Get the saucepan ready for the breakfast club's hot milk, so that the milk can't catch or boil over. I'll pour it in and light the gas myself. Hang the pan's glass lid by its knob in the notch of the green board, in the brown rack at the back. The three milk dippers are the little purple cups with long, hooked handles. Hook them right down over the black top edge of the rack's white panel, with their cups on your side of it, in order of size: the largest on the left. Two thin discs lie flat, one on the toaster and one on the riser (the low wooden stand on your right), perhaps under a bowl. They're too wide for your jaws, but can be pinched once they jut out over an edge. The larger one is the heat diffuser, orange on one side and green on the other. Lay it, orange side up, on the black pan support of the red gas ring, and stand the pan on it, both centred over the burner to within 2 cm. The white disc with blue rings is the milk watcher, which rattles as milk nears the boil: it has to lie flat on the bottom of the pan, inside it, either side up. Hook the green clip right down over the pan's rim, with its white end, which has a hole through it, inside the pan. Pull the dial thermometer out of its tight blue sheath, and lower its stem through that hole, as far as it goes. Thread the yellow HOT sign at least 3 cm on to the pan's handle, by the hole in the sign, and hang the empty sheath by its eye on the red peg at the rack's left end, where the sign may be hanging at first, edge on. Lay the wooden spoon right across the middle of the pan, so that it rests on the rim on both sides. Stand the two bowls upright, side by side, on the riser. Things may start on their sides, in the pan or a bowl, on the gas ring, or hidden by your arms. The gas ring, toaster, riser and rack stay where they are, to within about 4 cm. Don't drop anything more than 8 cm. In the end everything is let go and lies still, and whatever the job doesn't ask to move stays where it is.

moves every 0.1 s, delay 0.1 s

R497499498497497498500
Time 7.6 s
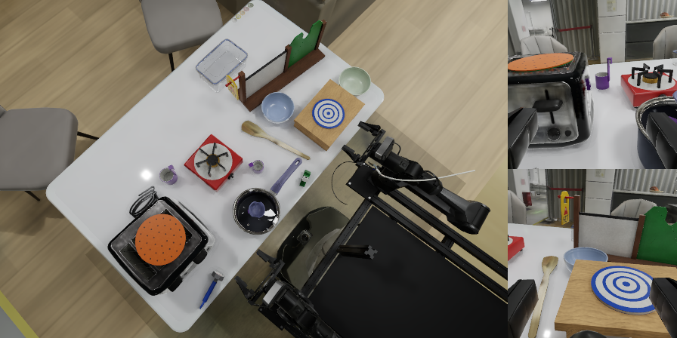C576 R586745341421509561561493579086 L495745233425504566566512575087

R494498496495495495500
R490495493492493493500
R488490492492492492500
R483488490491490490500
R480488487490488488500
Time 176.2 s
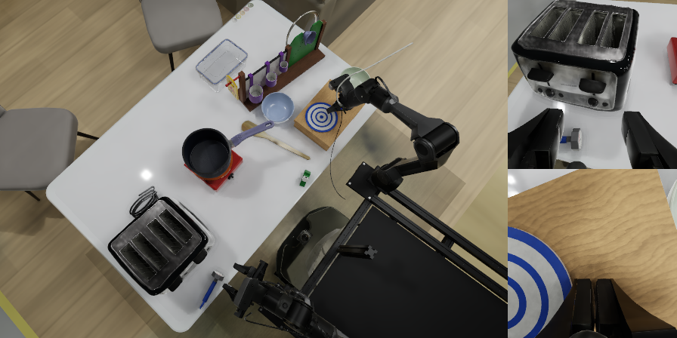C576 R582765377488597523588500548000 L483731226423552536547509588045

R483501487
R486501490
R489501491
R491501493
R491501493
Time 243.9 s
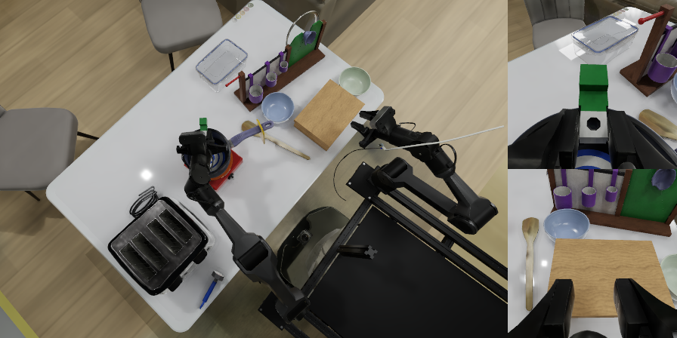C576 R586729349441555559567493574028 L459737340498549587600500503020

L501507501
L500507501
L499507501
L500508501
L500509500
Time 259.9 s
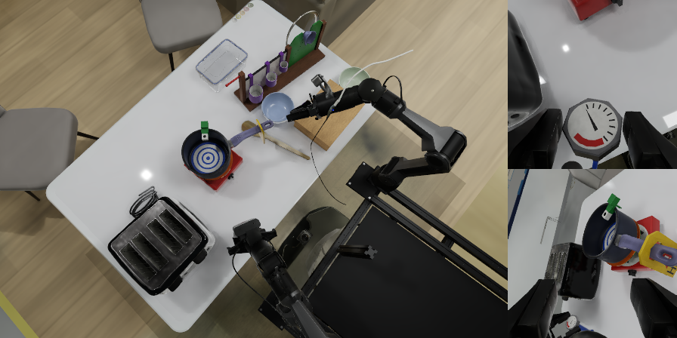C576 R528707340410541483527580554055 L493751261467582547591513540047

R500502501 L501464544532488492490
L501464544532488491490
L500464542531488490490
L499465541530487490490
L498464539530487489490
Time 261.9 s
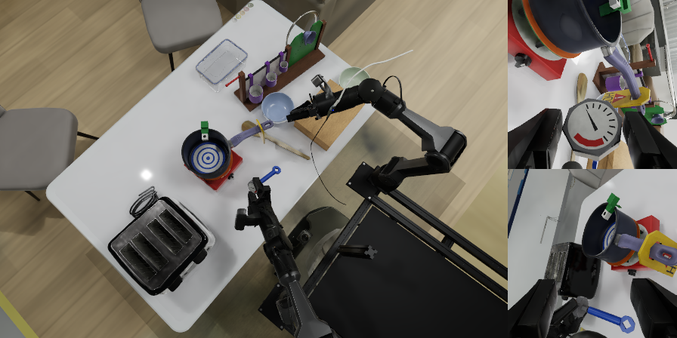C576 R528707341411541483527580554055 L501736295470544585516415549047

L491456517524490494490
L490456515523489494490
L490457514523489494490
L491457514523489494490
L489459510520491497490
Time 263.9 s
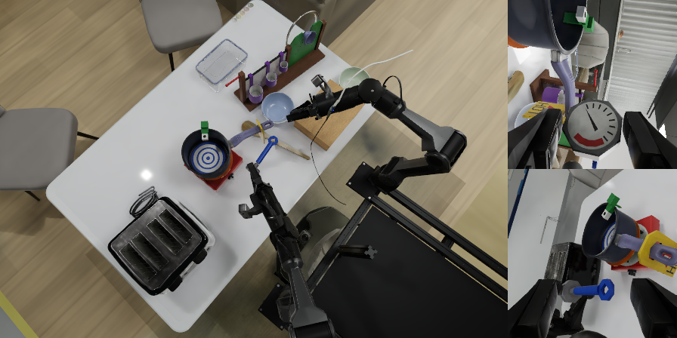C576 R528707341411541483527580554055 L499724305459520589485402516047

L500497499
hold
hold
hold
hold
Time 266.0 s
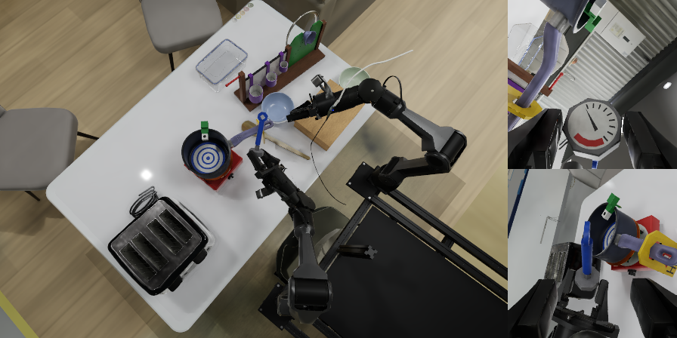C576 R528707341411541483527580554055 L502726320437504578450422464047

L506504508509495497490
L505502507507497498490
L504500505504499499490
L503498503
L504497502
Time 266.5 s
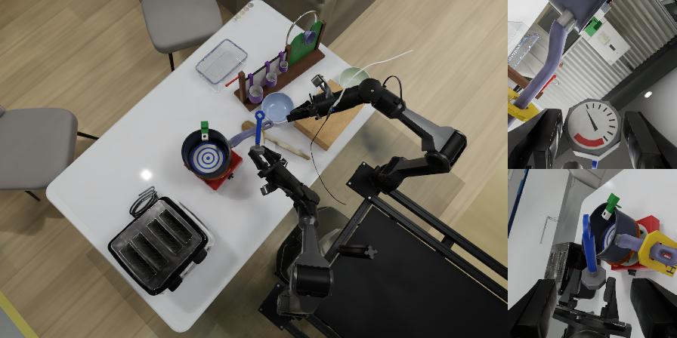C576 R528707341411541483527580554055 L502727321432501573450426455047

L504497502501503501490
L505497503501503502490
L504498503501503502490
L503498502500503501490
L502500501
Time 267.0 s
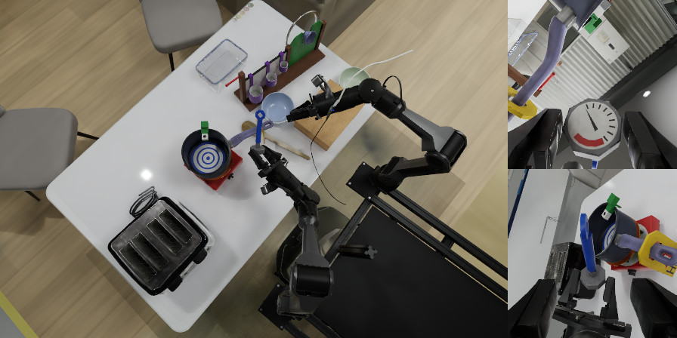C576 R528707341411541483527580554055 L503726322433499574450427454047

hold
hold
hold
hold
hold
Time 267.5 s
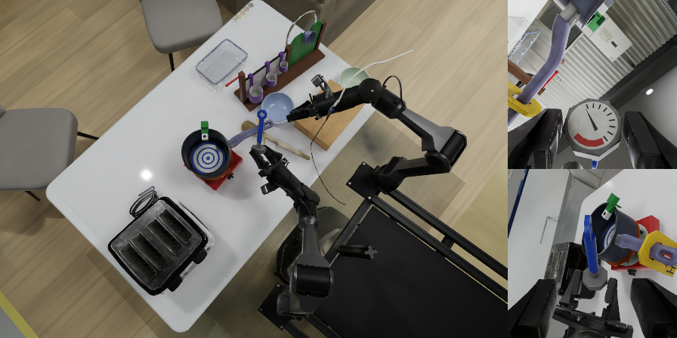C576 R528707341411541483527580554055 L504727322434500575449426456047

L499498499
L499498499
hold
hold
hold
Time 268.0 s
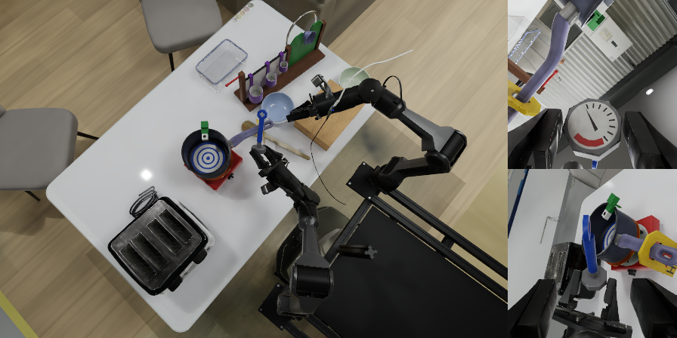C576 R528707341411541483527580554055 L504727322434500575449426455047

hold
R489502498502495503500
R478505495505489506500
R469505493507484509500
R466502489508481511500
R468500486506486509500
R472500484504492506500
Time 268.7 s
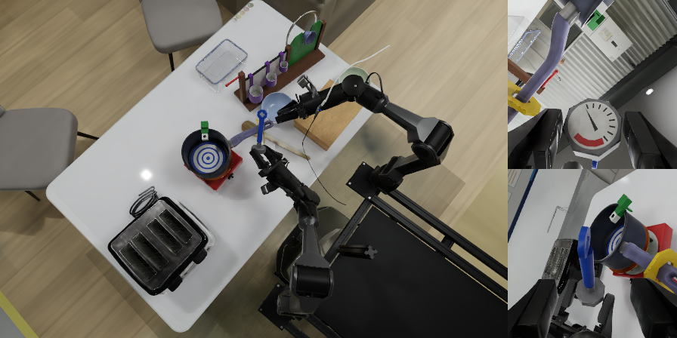C576 R518712342411536474514578561055 L504727322434500575449426455047

R482496485502495503500
R485495489501498503500
R486494491501499503500
R489494492
R490493491
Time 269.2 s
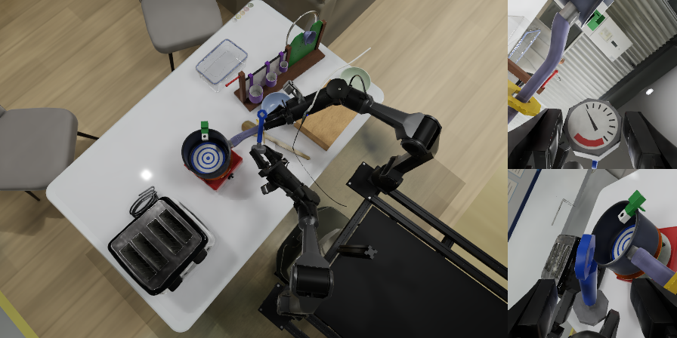C576 R509716338411535471510577563055 L504727322434500575449426455047

R492492490501498502500
R492491491501498502500
R493491491501498502500
R496490492
R499490493
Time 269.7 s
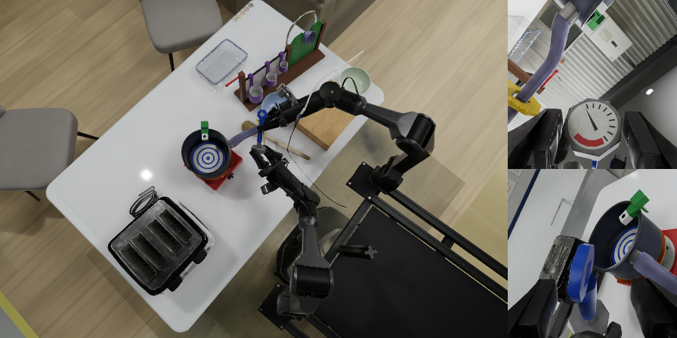C576 R505717337411536470510577563055 L504727322434500575449426455047

R501489493
R502488494
R502488493
R502488493
R502490494
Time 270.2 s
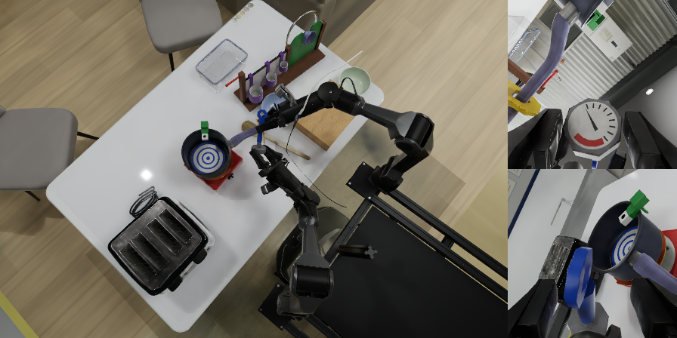C576 R504717337411536470510577563055 L504727322434500575449426455047

R502492496
R502494498
R501497499500500501500
hold
R500501500
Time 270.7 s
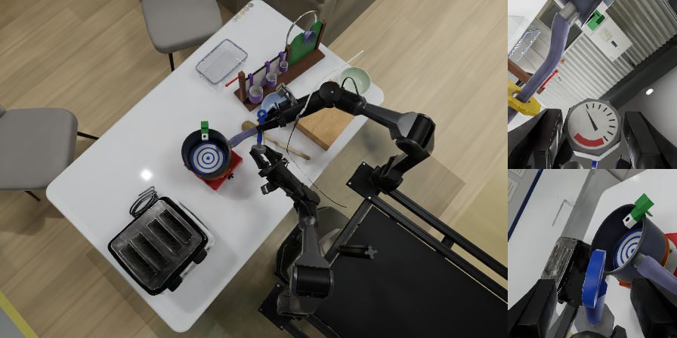C576 R504715337411534470508577564055 L504727322434500575449426455047

hold
R499502500499501500500
R499502500
R500503501
R500504501
R500504501
R500504500
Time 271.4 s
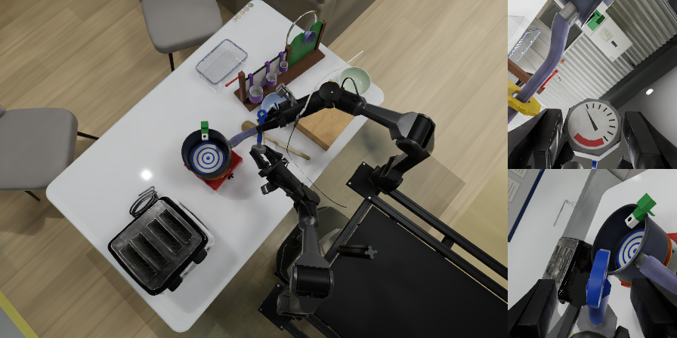C576 R504715336411534470508577563055 L504727322434500575449426455047

R500504500
R500504500
R500504501
R500503500
hold
hold
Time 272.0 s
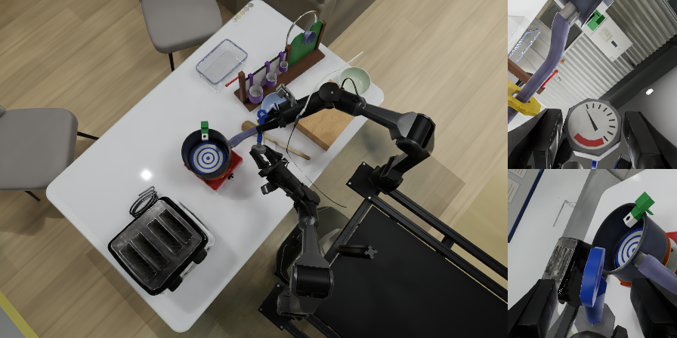C576 R504716336411534470508577563055 L504727322434500575449426455047

hold
hold
R500500500500500499460
R500500500500500499460
R500500500500500499460
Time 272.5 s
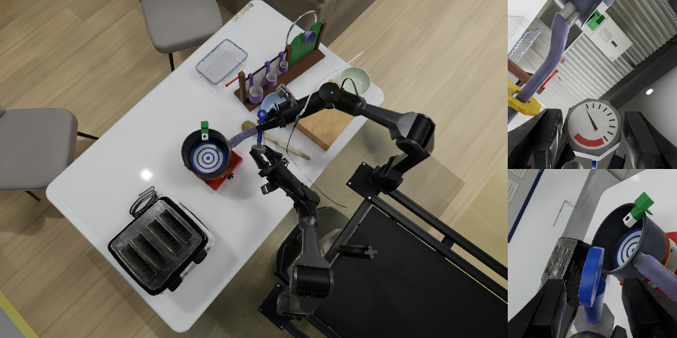C576 R504716336411534470509577563021 L504727322434500575449426455047

R500500501500500499479
R500500501500500500485
R500500501501500500485
R500499500501500500485
hold
hold
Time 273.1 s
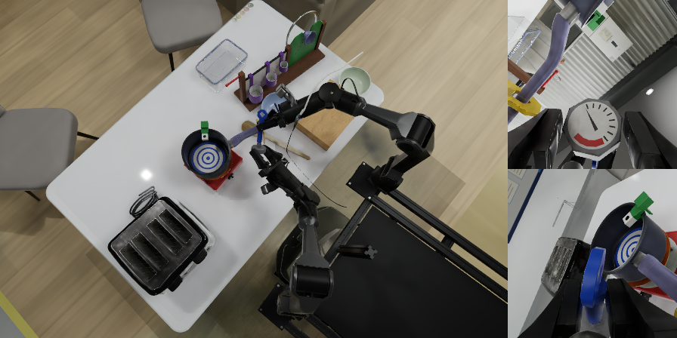C576 R504716336411535470509577563015 L504727322434500575449426455047

hold
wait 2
R501496504 L500503496
R502493507 L499506493
R502491511 L499509490
R502490515 L498512489
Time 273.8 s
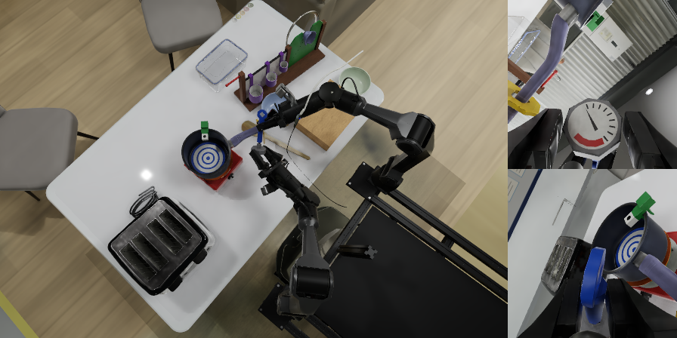C576 R504715336411535470508577564015 L503727321434500575449427455047

R502490516 L498514489
R502491515500502500490 L498514489
R502491515 L498514489
R502490514 L498513489
R502492512 L498511492
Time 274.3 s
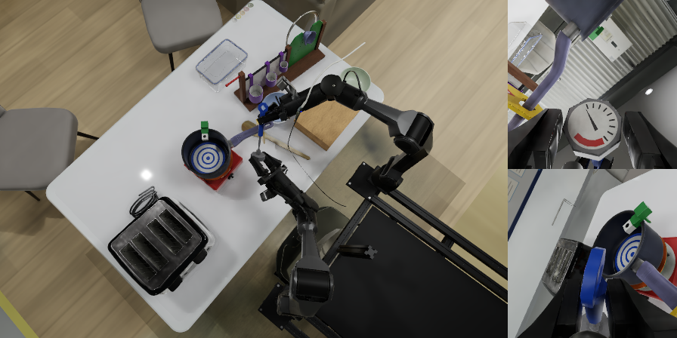C576 R505711341411535470509576564015 L503731316434500575449427455047

R501493511 L498510493499498500490
R501496509 L499508494
R501497509 L498508493
R501499508 L498507494
R501500509 L500506494
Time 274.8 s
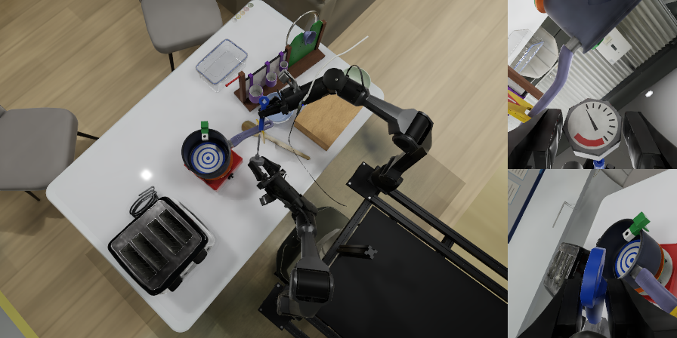C576 R506707344411535471508576564015 L502734314433501574449427455047

R501500509 L501505494501501501490
R500501508 L501504494
R500501507 L501502497
R500502505
R500502504
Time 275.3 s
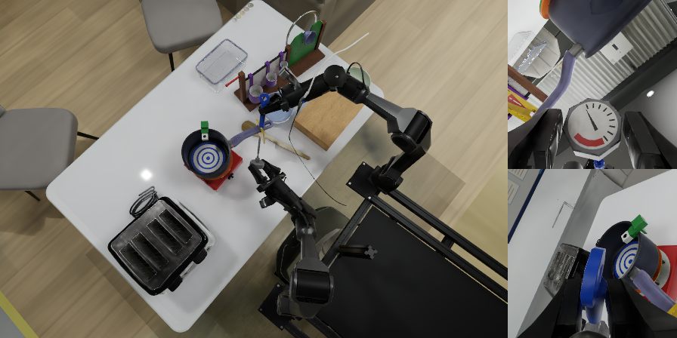C576 R506707345411535471508576564015 L502735312434501575448427456047

R500502504
R500502504
R500502503
R499501502
L500502499
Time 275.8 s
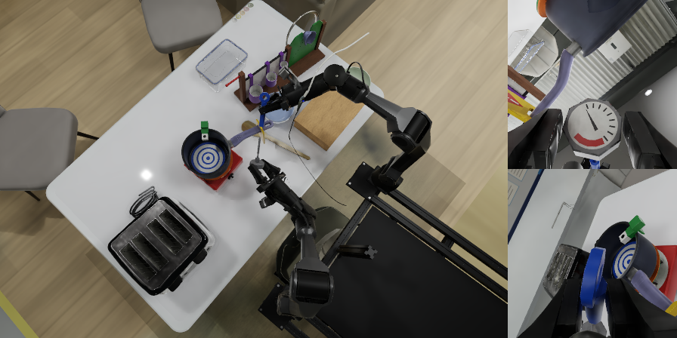C576 R506707346411535471509576564015 L502735312434500575449427455047

L500503500
L500502500
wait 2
R492498505508498502490 L501493505495505503490
R484497510516496504490 L502485510491511506490
R478498512523494505490 L504479513487515510490
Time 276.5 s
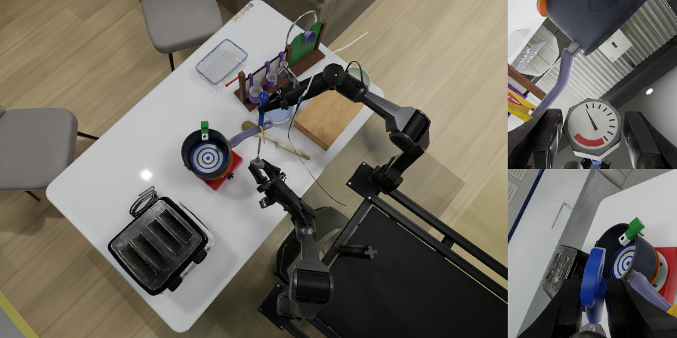C576 R504706348410534472507574567015 L502734313437501578449424460047

R475500511526492505490 L504476513486516512490
R474502509527491505490 L504476513486515513490
R474502507527491505490 L503476512486515514490
R475504506527491505490 L502477510486514515490
R475504506527491505490 L501477508486513516490
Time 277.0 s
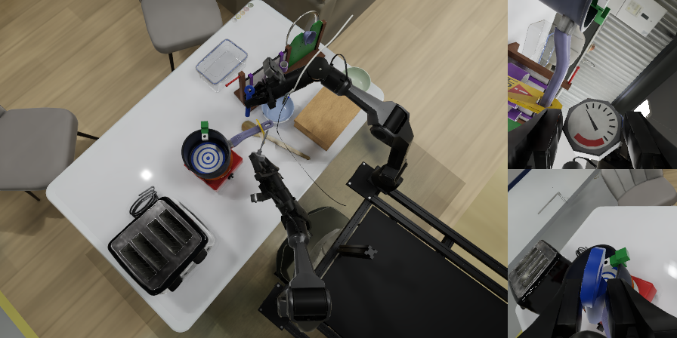C576 R493708354411538473494548588015 L503727318454509588457411487047

R476509505527491505490 L499477507487512516490
R476514505527490504490 L497477506487511516490
R476521503526490502490 L495477504488510517490
R475526502526489501490 L495477503488510517490
R478529499524489501490 L494478501489509516490
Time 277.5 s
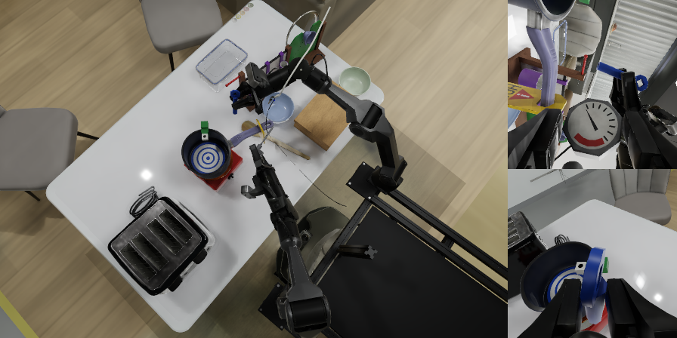C576 R482718357415545472478518596016 L502721320466517592479403511047

R480529497522489500490 L494479500490508515490
R484522497518491501490 L495481500493506512490
R491506497512495502490 L494480499492506513490
R496493498507498503490 L492478499491506515490
R499483499505500504490 L489476498490506517490
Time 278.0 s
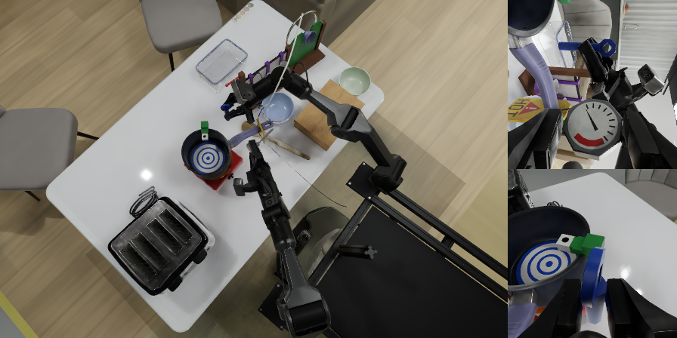C576 R476732356421552469465503594016 L499718321472525593499403526047

R500481500504501504490 L487476498490506517490
R501482500504502504490 L486476498490506517490
R500483500503502503490 L485478498489506518490
R500484501503502503490 L485481500489506517490
R499486501502502503490 L484484501488506516490
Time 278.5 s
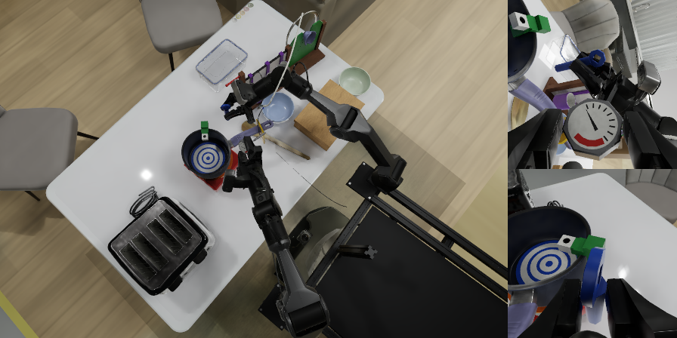C576 R476730356420552470465499594016 L492711320472534590530414542047

R500493500 L482485501488506517490
R499496500 L482485501488505517490
L480484502488505518490
L479483504488505518490
L477482506488505519490
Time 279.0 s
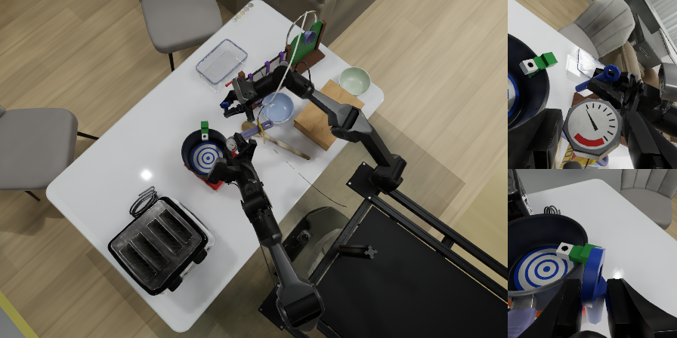C576 R476728356419551472466498594016 L484708321468542585552433553047

L476482507488504519490
L475482509489504519490
L475482511489504519490
L476484514489505520490
L478485515490505520490
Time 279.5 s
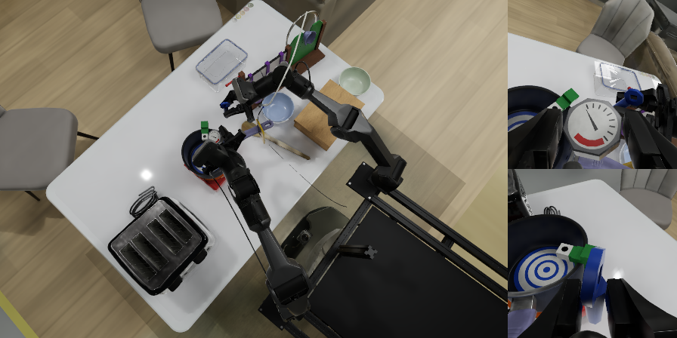C576 R476728356419551472466498594016 L470705326459548577572465560047

L488486509494504513490
L492487509495504512490
L494485509496504512490
L495484510496504512490
L499484505498503508490
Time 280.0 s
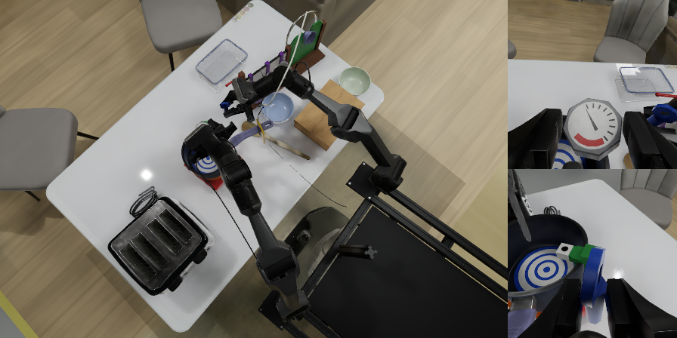C576 R476728356419551472466498594016 L462707332452549573579488560047

L503484504499503507490
L505482505500504507490
L506481506501504507490
L507481505501504507490
L507481504501504506490
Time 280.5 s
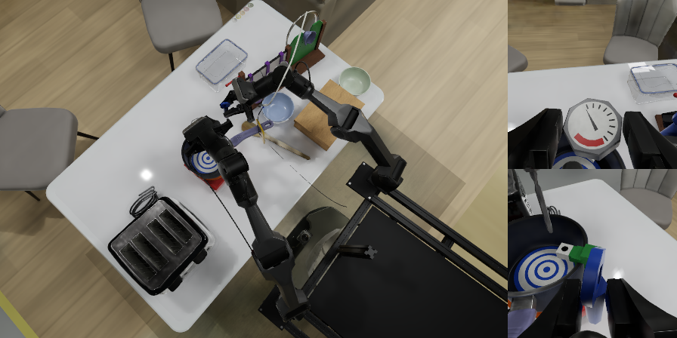C576 R476728356419551472466498594016 L458709335449549571581500559047

L507480504501504506490
L508479503501503505490
L509478500502503504490
L511478498503503502490
L511476497504503501490
